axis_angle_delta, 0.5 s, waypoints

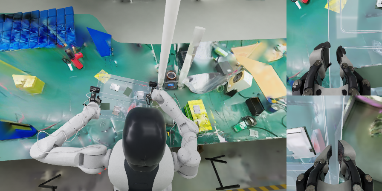R 519 -38 153, 35 30 -89, -2 -95 -33, 12. L 447 387 286, 74 21 -64, -3 -94 -33, 12. Camera 2 -17 1330, 41 2 -91, 4 -100 -1

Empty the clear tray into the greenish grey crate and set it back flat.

right position: -0.8 -5.0 2.0; rotation: 0.44 -0.55 -0.71 10.3; gripper: 0.0
left position: 3.2 -5.9 5.0; rotation: 0.35 -0.60 -0.72 10.6; gripper: 0.0
